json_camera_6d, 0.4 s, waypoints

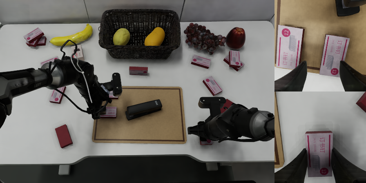R 220 134 690, 0 32 95, 100 -2 1, 36. L -118 45 718, 15 45 88, 14 87 -47, 48. Camera 699, -1 -45 -89
{"right": {"position": [0.220, 0.134, 0.690], "rotation": [-0.016, -0.947, 0.321, 1.000, -0.015, 0.005], "gripper": 0.036}, "left": {"position": [-0.118, 0.045, 0.718], "rotation": [0.979, -0.194, -0.063, 0.143, 0.873, -0.466], "gripper": 0.048}}

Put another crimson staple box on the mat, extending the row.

{"right": {"position": [0.133, 0.116, 0.660], "rotation": [-0.475, -0.790, 0.388, 0.878, -0.391, 0.278], "gripper": 0.024}, "left": {"position": [-0.229, -0.005, 0.716], "rotation": [0.589, -0.767, 0.256, 0.804, 0.525, -0.279], "gripper": 0.053}}
